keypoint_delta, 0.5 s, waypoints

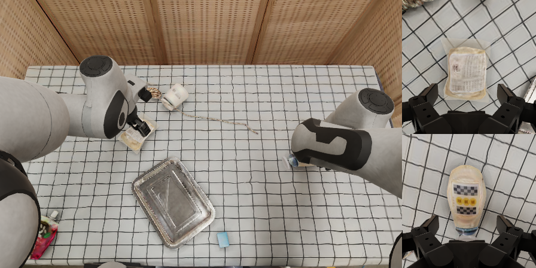R 356 788 256, 2 100 0, 30 -1 -95, 85. L -220 789 342, 1 100 0, 81 -1 -58, 85. Camera 874, 0 93 37, 100 0 0

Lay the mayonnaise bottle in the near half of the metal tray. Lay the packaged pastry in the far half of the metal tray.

R504507502499500500499500500 L501505503498501502497498501
